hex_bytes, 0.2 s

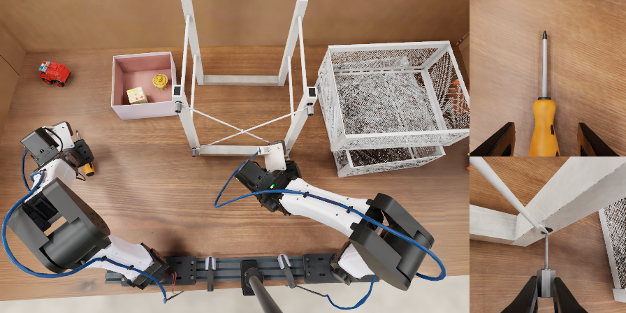R 157 815 267, 39 64 67, 86 -51 -1, 13. L -466 837 315, -25 81 53, 90 0 43, 44. Camera 893, 0 94 34, 100 0 0

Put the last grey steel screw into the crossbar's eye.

8007F97FE800800800FFF800800800800800800889
